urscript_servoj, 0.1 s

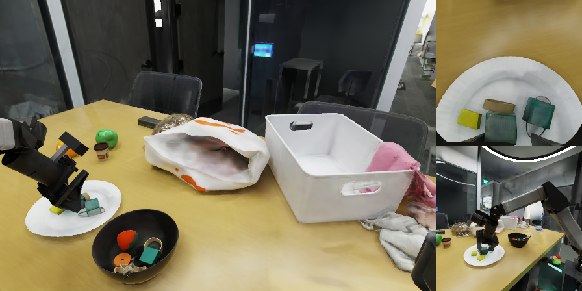R joints 35 130 104 -41 27 50, 439 251 31, 54 -17 -82, -34 -94 -3, 62. Camera 90 -300 483, 83 32 -46, 37 -93 1
servoj([0.6110, 2.2746, 1.8143, -0.7134, 0.4647, 0.8714])
rq_move(43)

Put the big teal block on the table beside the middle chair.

servoj([0.6090, 2.2955, 1.8400, -0.6779, 0.4418, 0.8698])
rq_move(44)
